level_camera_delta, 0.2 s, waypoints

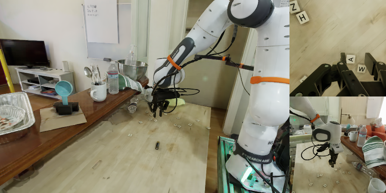R 99 471 833, 0 100 -2, -93 -1 -36, 38. Camera 525, 2 39 92, 100 -4 0

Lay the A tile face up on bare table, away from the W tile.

R494512517502504499501
